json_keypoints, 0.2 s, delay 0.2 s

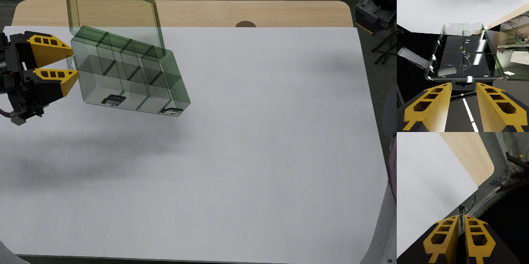R 515 -307 118, 23 -3 -97, 76 -62 20, 7. L 353 209 202, 31 -93 -18, 95 32 -1, 40. Camera -1 0 706, 43 2 -90, 1 -100 -1
{"right": {"points": [487.6, -303.6, 234.7, 504.3, -299.1, 115.2, 525.0, -315.9, 120.6]}, "left": {"points": [315.8, 321.3, 223.6, 381.6, 218.9, 202.0, 325.1, 199.8, 202.7]}}

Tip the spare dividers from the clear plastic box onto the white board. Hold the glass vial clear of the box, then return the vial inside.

{"right": {"points": [487.6, -303.6, 234.9, 506.0, -300.5, 115.8, 523.2, -314.4, 120.2]}, "left": {"points": [316.4, 321.4, 219.5, 378.6, 217.4, 204.2, 336.3, 201.8, 204.8]}}
